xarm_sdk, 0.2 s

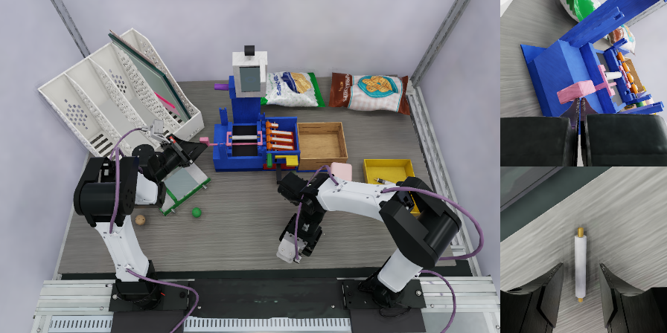R 140 -97 22, -39 25 -89, 52 85 1, 37. L 418 181 105, 79 -61 -8, -34 -55 76, 0. Camera -140 21 964, 49 2 -87, -1 -100 -2
right.set_servo_cartesian([139.9, -96.9, 21.7, 179.2, -27.6, 148.8])
right.set_gripper_position(362)
left.set_servo_cartesian([418.1, 180.5, 105.4, 96.1, -39.8, 48.6])
left.set_gripper_position(0)

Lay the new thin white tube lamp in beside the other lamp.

right.set_servo_cartesian([136.4, -97.6, 16.9, 180.3, -27.9, 148.3])
right.set_gripper_position(367)
left.set_servo_cartesian([418.1, 180.6, 105.4, 96.0, -39.9, 48.8])
